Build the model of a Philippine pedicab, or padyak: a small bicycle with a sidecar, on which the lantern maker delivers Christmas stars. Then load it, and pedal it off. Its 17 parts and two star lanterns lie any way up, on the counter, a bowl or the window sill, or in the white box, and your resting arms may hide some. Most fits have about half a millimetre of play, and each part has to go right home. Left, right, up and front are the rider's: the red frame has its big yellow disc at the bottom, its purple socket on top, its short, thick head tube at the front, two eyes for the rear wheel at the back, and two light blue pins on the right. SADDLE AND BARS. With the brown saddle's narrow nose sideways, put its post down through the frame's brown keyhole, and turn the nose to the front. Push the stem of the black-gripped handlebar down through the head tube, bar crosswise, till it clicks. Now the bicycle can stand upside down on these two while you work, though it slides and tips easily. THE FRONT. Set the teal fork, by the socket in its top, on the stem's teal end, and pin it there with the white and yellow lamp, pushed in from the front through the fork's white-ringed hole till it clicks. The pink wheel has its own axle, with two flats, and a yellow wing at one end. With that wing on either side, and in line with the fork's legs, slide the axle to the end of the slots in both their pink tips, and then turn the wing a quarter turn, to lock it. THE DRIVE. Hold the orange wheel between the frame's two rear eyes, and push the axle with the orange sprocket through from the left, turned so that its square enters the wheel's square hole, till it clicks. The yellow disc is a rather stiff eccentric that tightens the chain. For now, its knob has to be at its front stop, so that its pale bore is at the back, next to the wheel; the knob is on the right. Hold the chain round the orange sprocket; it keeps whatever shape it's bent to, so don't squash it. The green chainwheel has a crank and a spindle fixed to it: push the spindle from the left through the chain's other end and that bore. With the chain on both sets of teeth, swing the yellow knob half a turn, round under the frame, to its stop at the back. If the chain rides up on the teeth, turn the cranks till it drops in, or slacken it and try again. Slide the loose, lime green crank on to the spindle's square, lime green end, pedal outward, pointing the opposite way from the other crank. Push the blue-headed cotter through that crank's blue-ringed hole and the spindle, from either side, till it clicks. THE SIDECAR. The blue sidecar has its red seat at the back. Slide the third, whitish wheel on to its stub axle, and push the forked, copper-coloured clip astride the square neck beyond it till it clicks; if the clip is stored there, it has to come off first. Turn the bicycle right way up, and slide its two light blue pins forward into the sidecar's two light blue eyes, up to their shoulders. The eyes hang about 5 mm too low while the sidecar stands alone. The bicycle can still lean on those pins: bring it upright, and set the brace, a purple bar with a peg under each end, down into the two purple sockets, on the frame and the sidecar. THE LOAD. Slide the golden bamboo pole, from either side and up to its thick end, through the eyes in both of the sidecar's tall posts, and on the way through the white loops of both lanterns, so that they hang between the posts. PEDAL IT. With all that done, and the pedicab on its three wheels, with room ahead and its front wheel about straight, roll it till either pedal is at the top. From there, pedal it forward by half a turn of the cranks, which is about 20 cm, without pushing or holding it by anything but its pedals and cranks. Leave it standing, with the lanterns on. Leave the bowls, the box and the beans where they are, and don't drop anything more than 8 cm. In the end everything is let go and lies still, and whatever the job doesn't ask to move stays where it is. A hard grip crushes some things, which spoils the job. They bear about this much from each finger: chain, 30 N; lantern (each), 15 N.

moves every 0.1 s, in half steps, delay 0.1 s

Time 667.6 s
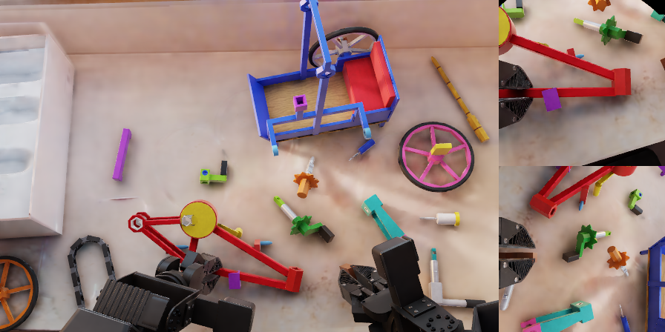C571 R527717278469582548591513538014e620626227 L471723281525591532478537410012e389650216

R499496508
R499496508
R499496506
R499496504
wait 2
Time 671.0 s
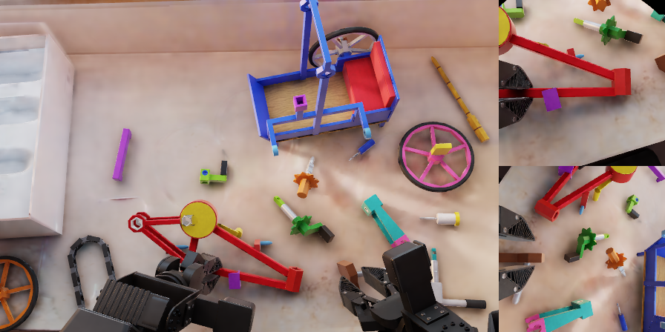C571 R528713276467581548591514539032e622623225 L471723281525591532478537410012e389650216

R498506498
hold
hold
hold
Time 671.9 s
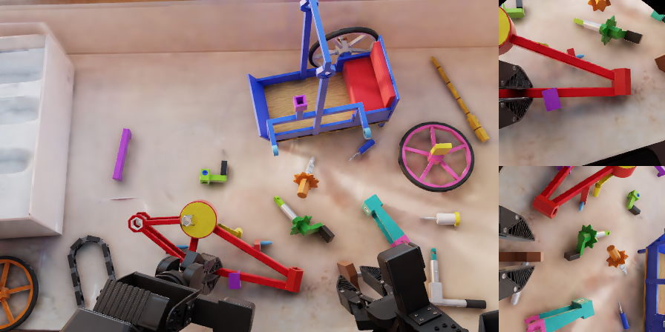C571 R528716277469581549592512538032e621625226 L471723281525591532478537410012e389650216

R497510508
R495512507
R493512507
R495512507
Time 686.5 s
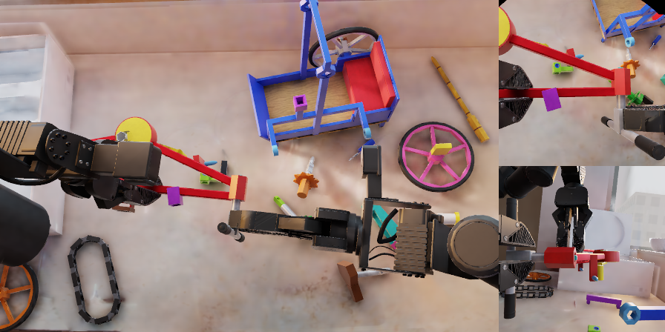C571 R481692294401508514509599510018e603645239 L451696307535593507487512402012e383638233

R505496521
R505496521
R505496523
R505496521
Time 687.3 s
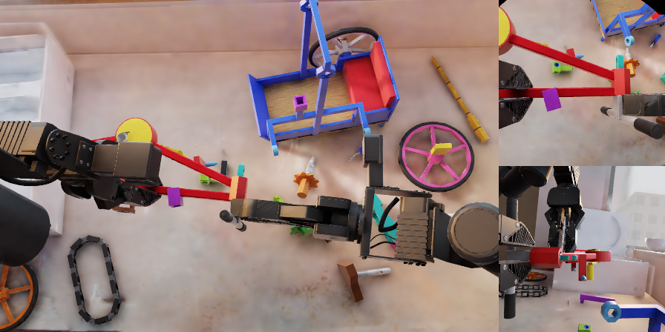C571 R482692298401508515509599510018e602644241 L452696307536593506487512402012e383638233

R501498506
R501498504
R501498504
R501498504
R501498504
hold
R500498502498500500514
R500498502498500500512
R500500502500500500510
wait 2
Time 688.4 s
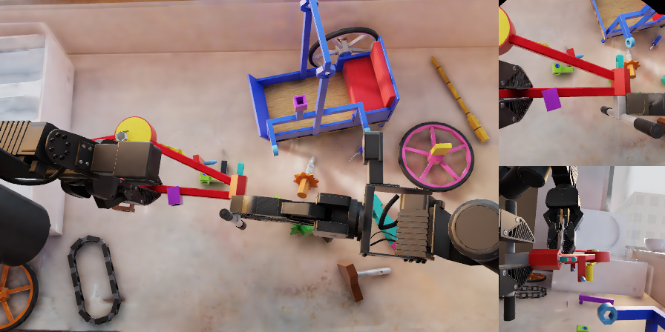C571 R482691299401508515509599510028e602644241 L451696308535593507487512402012e383638233

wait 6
R542500492501498496500
R583496486502496490500
R601498485506488460512
R596498478510478437512 L499498504
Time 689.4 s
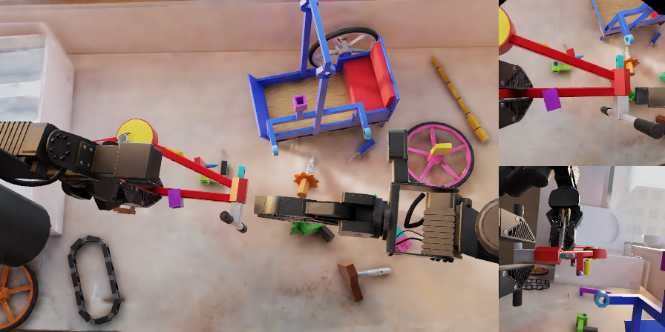C571 R493692298402517513518598510030e608638239 L452696307536593506486511402012e382638233

R595492484513474431509 L520490501523516497490
R594502484513474429500 L540480500541532496490
R594516482513474429500e509460520 L546478489543538498490
R594526482513474431500e496476526 L544478491543536498490
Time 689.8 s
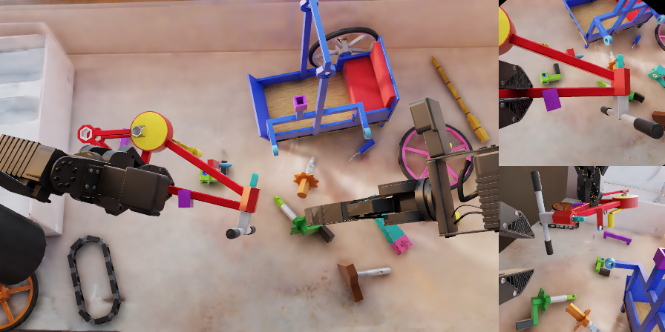C571 R517696295428569500567569526040e615623243 L459693307540589521469534411012e379635228

R590536483511474431500 L546478491543536496490
R588544481511472431500 L546480491545538497490
R588558477509472431500 L546480489543538498490
R593570476509472429500 L547482487543536498490
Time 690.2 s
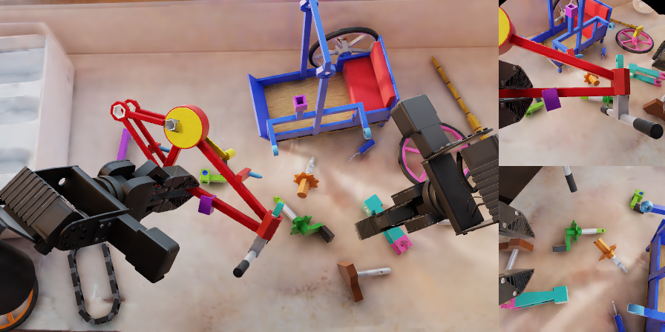C571 R539706293474597499587524543040e612621249 L469687307550578537449561439012e376631224

R562576477504478450500 L548480489543536496490
R536578479501486470500 L547482487543538498490
R519550483498494484500 L546482491543536498490
R501520480497496495500 L544482493543536498490
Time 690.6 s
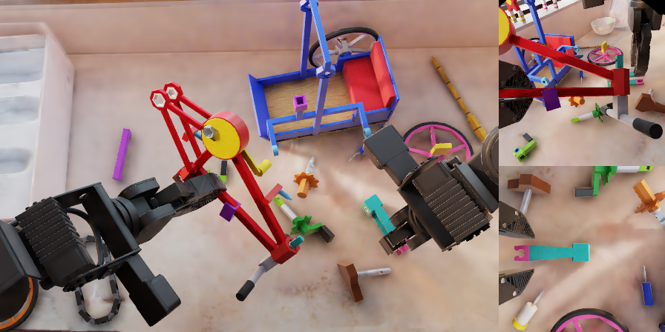C571 R549719291501600501585499552040e607624254 L480683305563563545439576479012e374629222

R500504490 L545478495543536496490
R500504490 L547476495543536496490
R500504490 L547478495543536496490
R500504490 L549476497543536494490
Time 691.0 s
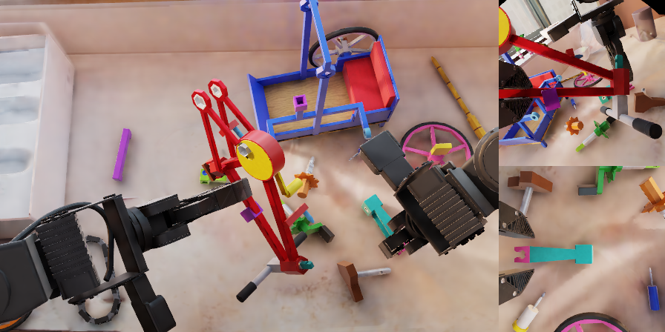C571 R549719291501600501585499552040e606624254 L489678303575549544439578517012e375630223

R499502492 L549476497543536494490
R501502494 L549474497545536497490
L549474497545534497490
L549472495543534494490
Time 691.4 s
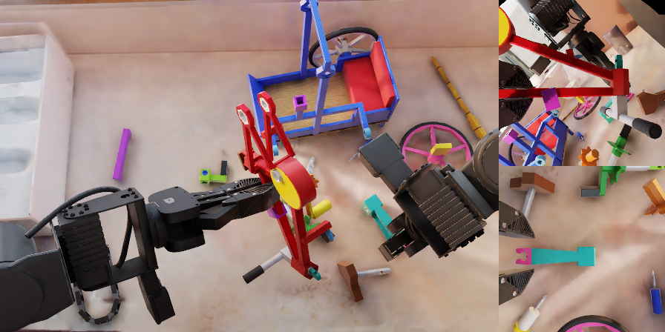C571 R549719290501600501585499553040e606624254 L500673302589532533454563562012e379635227

L529484498523520495490
L507494505506504499490
L499496504
L502496502
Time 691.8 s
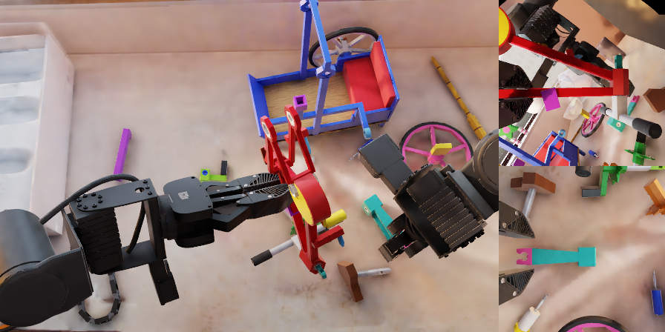C571 R549719290501600501585499553040e606625254 L504671301592528529460557572012e381638229

L502496502e505508497
L502496502
L502494502
hold
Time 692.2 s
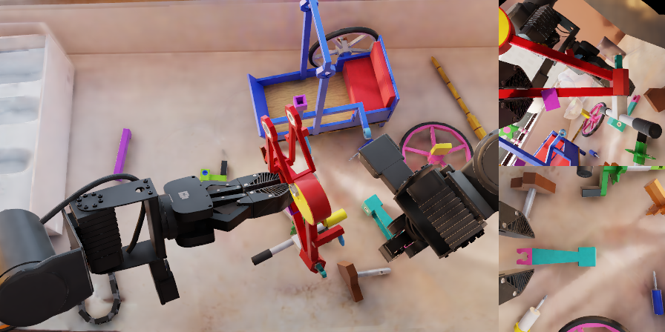C571 R549719290501600501585499553040e606625254 L504671301592528529460557572012e382638229

hold
hold
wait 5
R500512500
R500520500500500498500
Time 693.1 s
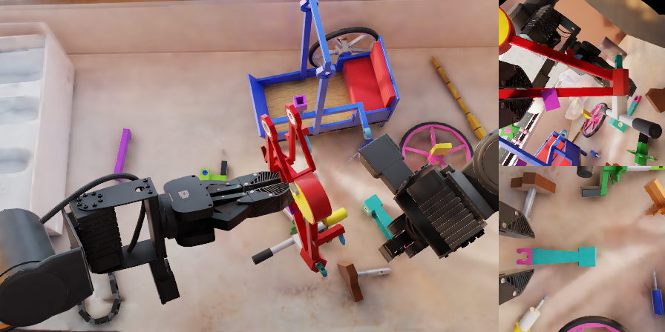C571 R549720290501600501585499553040e606625254 L504671301592527529460557572012e382638229

R498522500501502496500
R498514502
R498512500
R500512502
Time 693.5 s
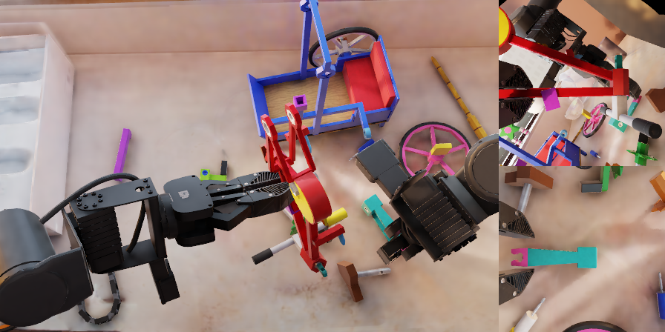C571 R549723290503600501585497553040e605626254 L504671301592527529460557572012e382638229

R498514500
R498514502
R498516502
R498510502500500500460
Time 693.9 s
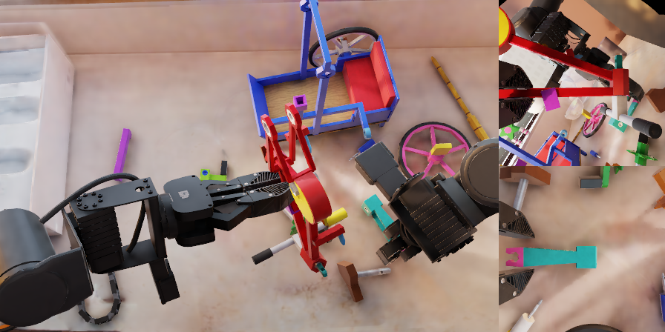C571 R549726290503600501585497553040e605627254 L504671301592527529460557572012e382638229

R498502500500500500460
R498500502500500500470
R500500502500500500479
R500500502500500500479
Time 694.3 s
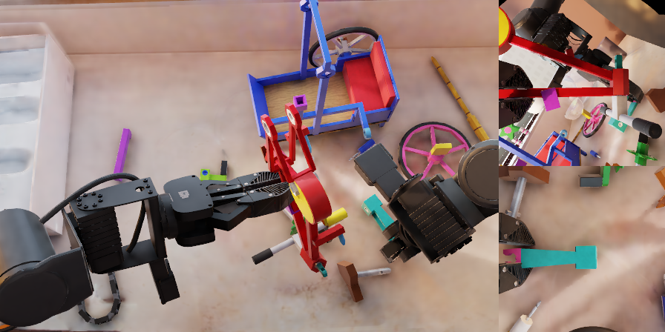C571 R549727290503600501585497553021e605627254 L504671301592527529460557572012e382638229

R500500502500500500479
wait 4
R498460498497502504490
R495420495495502505490
R485392479480512523490
R470384455461520541490
R478392448455524546490
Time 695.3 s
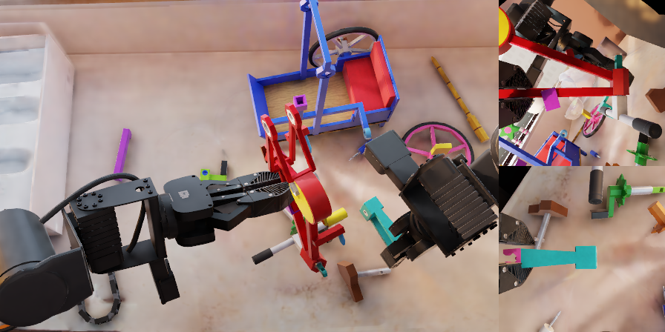C571 R544707281484597482587522545022e609621253 L504671301592527529460557572012e382638229

R477402442452524547490
R481418436453524545490
R479430436453524545490
R479448440455522542490
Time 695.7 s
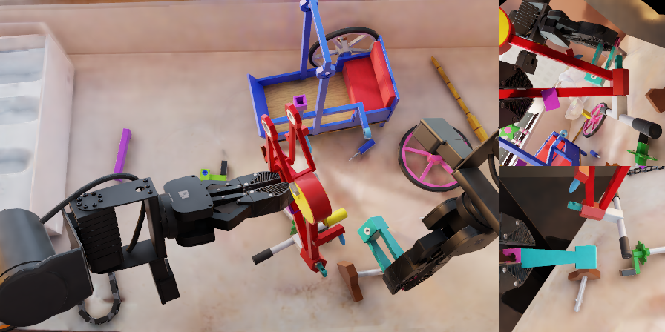C571 R538690269451577458578560519022e614617249 L504671301592527529460557572012e382638229

R478458446458520538490
R477466452460518536490
R478472458463518533490
R473476464465516531490
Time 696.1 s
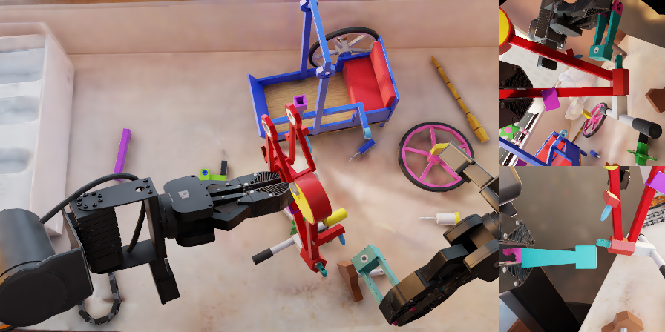C571 R532680257425540448555582484022e615622244 L504671301592527529460557572012e382638229

R471478467465516533490
R469478475465514533490
R467478477465514533490
R464496497472510524490
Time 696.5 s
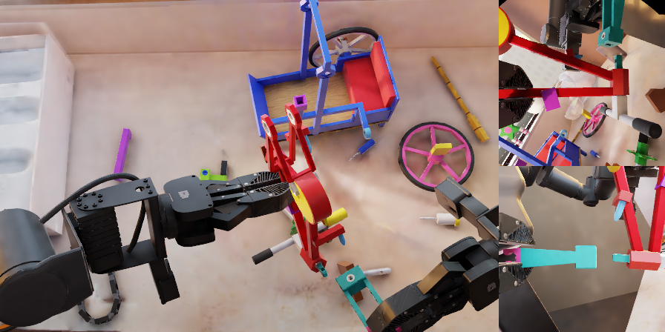C571 R525674252413506452530585457022e612625246 L504671301592527529460557572012e382638229

R463514515479508517490
R476510514491504509490
R491504503
hold
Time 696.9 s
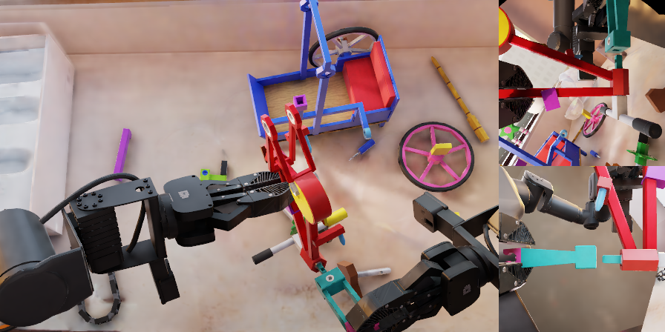C571 R520676254411495455522583448022e608629249 L504671301592527529460557572012e382638229

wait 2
R502500502496498499490
R501500506494496497490
R499500506
R501498504
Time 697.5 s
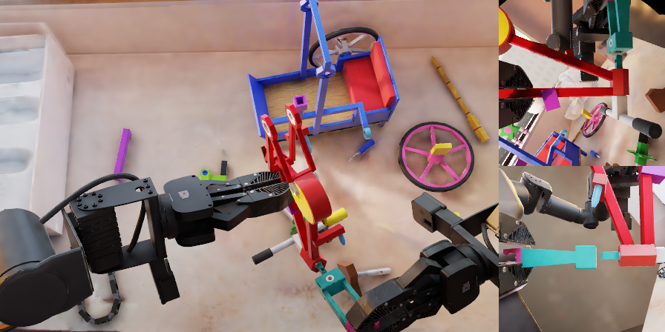C571 R520676254411495454523581446022e607628251 L504671301592527529460557572012e382638229

hold
hold
R497502504
R495506507
